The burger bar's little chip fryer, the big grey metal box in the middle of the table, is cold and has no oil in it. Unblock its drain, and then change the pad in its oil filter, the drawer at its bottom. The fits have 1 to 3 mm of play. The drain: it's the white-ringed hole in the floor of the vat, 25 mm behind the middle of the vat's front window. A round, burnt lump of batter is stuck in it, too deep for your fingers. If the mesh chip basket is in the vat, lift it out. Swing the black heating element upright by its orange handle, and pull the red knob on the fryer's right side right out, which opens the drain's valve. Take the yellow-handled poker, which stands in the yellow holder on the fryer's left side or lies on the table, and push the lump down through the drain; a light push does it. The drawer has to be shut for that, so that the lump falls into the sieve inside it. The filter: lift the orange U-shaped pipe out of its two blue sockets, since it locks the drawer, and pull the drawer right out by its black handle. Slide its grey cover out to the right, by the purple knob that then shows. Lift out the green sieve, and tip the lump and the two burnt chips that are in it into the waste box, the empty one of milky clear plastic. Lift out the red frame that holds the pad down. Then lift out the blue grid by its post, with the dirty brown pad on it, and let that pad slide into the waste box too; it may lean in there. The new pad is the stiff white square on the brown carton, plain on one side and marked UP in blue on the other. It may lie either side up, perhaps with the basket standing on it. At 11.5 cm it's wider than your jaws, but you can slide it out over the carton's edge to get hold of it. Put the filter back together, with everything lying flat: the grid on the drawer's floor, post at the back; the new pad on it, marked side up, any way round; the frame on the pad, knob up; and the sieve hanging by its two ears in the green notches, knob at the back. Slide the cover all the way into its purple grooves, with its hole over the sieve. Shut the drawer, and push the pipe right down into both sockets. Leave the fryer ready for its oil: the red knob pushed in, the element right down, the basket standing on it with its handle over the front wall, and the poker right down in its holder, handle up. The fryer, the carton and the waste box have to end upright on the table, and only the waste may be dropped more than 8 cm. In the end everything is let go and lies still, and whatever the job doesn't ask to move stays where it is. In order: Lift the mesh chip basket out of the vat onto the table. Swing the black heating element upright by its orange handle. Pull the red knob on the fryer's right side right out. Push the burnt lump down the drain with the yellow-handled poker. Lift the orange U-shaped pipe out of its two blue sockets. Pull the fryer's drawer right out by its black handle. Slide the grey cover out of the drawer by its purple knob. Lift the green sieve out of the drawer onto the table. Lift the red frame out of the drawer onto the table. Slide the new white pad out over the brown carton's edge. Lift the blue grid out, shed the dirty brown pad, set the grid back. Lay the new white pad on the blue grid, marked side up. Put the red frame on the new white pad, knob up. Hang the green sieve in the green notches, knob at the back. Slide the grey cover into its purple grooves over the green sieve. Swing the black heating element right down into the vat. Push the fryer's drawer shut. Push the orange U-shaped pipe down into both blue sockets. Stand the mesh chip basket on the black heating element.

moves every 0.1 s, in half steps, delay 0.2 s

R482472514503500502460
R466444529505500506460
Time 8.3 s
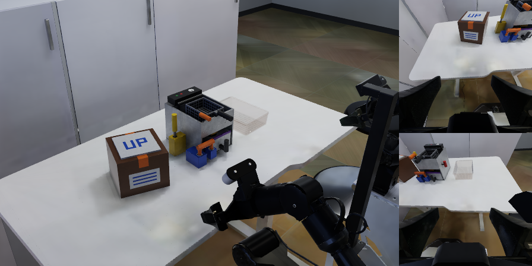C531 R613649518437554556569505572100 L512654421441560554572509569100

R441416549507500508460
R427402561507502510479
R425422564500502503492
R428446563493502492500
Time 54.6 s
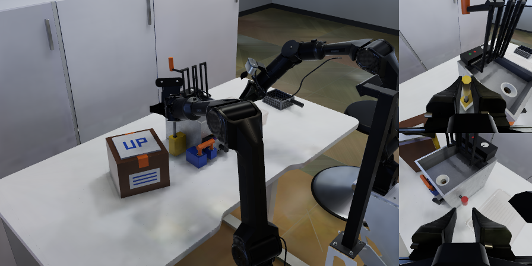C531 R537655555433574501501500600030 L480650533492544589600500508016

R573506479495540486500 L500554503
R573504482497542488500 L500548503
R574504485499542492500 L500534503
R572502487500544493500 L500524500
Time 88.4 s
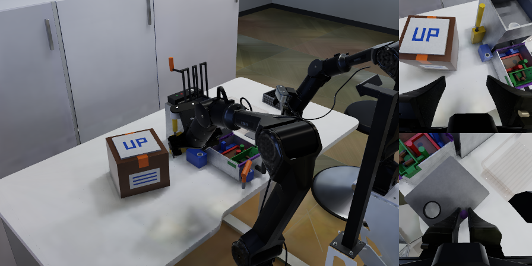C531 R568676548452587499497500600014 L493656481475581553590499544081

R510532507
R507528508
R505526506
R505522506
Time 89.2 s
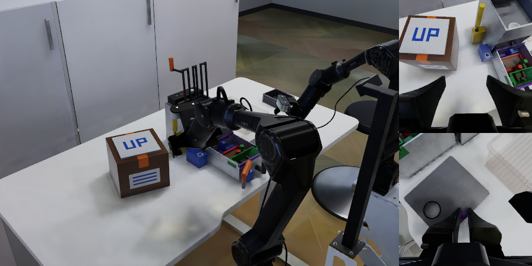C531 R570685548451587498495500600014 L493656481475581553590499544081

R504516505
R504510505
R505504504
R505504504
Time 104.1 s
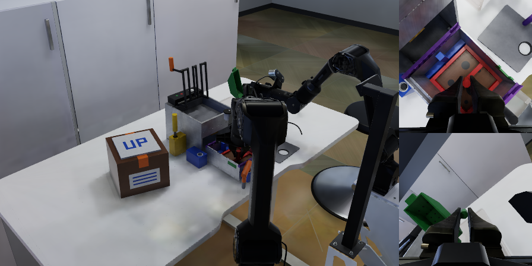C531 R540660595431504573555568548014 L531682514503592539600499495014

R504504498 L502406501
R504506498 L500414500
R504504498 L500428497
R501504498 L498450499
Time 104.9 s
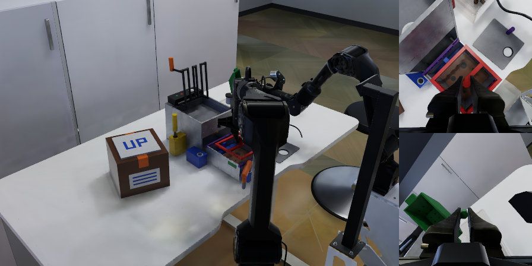C531 R541660595431502573554568549014 L532668514504593537600498494014

L446486462
L445488454502504501490
L439488445
L439490442503504502490
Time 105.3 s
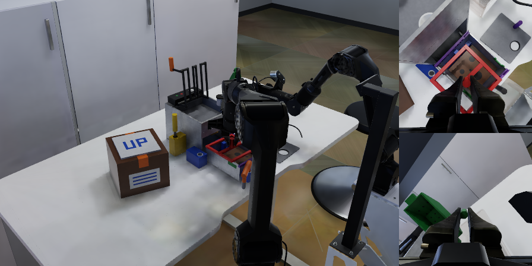C531 R541660595431502573554568549014 L524667508504593536600498493014

L441492439504504501490
L444494438504504501490
L448502436506506502490
L451510436506506502490
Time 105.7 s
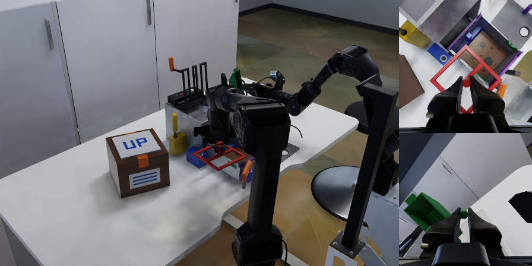C531 R541660595431502573554568550014 L514668498505594535600498490014

L455516439506506502490
L461530446506504502490
L467540450504502501490
L475534464
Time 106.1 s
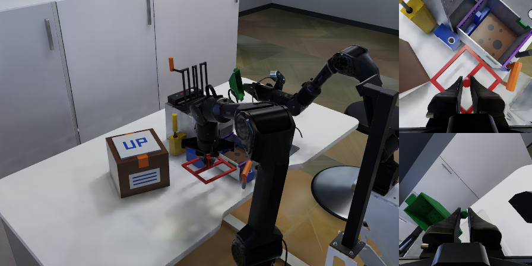C531 R541660595431502573554568550014 L507671487507593536599498487014

L480532473
L486528479505500504490
L488522483
L490520490
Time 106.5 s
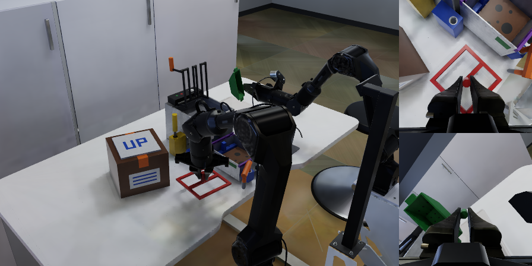C531 R541660595431502573554568550014 L503678480507593536599497486014

L492518497
L493518500
L496518499
L496514499
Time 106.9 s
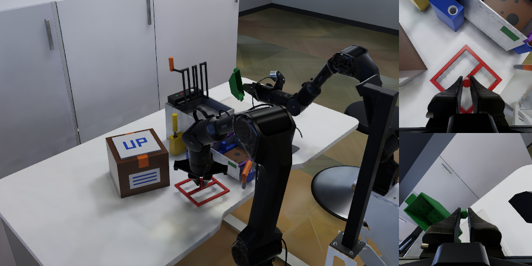C531 R541660595431502573554568550014 L502682478506593537599499485014

L496514499
L496516499
L496518499
L496514499
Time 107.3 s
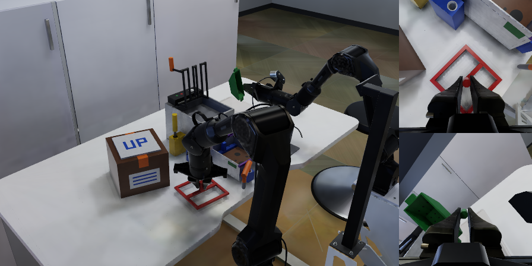C531 R541660595431502573554568550014 L502684478506592538599500485014

L497508500
L497504500
L498504499
L498502499
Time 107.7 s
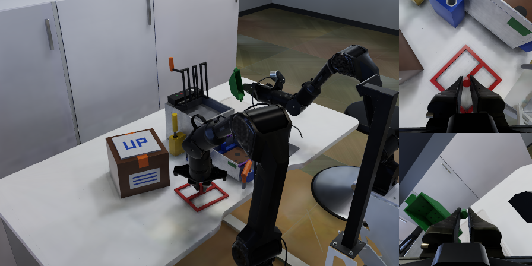C531 R541660595431502573554568550014 L502686478506592538599500485014

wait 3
R496492505494500488490 L498502499500500500517
R491486508485500476490 L498502499500500500517
R498478509482500464490 L498474489500502500513
R506468505481502458490 L498446476
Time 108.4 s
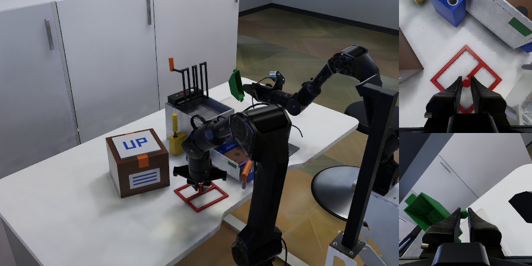C531 R541660595431506573556567548014 L502686478506592538599499486022

R532480504486502455490 L487426480501508506500
R555492503490504453490 L476414489503518512500
R575504503492504454490 L461422506505526524500
R583506499493504452490 L452432514507532530500
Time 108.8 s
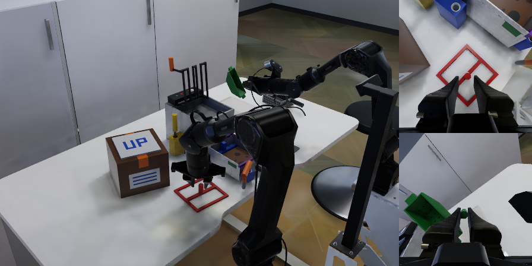C531 R542658595435528571571557542014 L500680476506592538599500485029

R587508490490502453490 L450440517506536535500
R592512481489498452490 L447440518504536535500
R592514471487496453490 L448440516504536535521
R594514465486494455490 L449442515502534534521
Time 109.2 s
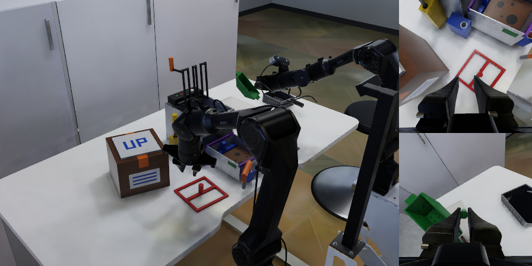C531 R554659595446547570584538540014 L492670478499591542594515470029

R568510473491494466490 L464462508499524524511
R564508468488492469490 L465464506498524523500
R568508459486490469490 L462462507496524525500
R559506464488492473490 L466466505496520522500
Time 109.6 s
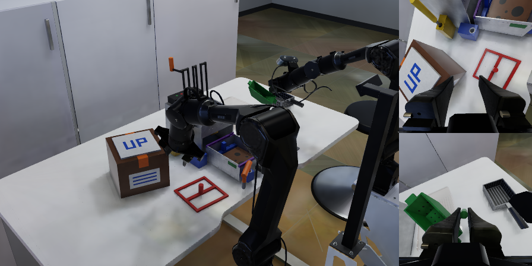C531 R567661590456562565589520541014 L484662481491589545584531456049

R561512458486490472490 L461462506495522526500
R566516452483486470490 L454458508496524529500
R553512462486488475490 L464466505495520524500
R549522464482486474490 L458466509495522526500
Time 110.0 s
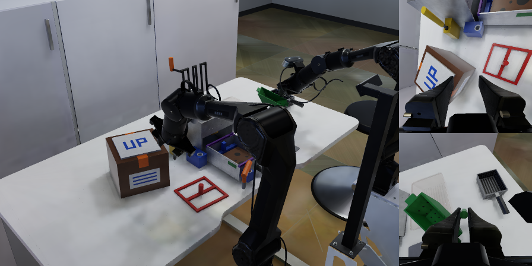C531 R576662584462573557588510546014 L478657482485587546574541446049

R549532464479484474490 L450464513494524528500
R545552474474480471490 L437458521494528535500
R535564484474476471490 L432458524492528537500
R520552493480484480490 L451472516492520527500
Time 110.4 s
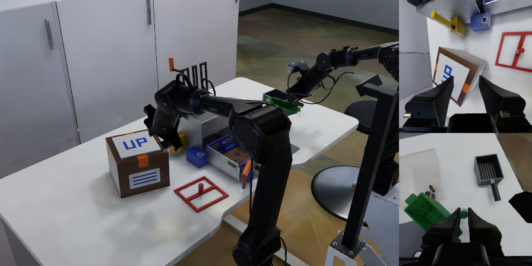C531 R584667578469583547585501553014 L470651485478585548560550437049

R514548498484486485490 L454478515495516524500
R509544502487490490490 L456482515494514521500
R508542503489492492490 L458482516494514521500
R506538502489494494490 L465482514497510518500
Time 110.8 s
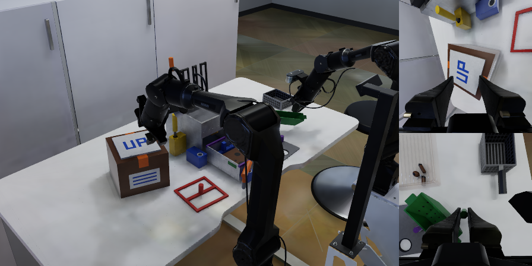C531 R587676577475590535578498562014 L462648488473583548544555429049

R504530501492498497490 L474484511499506514500
R503524502 L478486509499504512500
R502520504 L482486507500504510500
R503516502 L486488505498504509500
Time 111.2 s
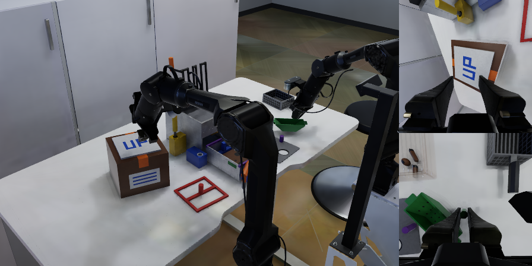C531 R587682577477593529575498566014 L457647490470582548536557426049

R506516499 L490490503500502507500
R506518499 L493490502
R506522499 L493490502
R506520499 L494490501
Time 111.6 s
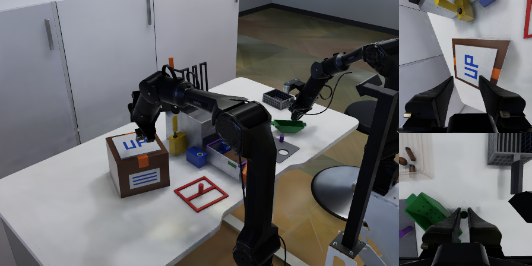C531 R587684577477593530575498566014 L456646491469582548534557425049

R506514499 L496492502
R506508499 L497494500
R507508498
R507508498
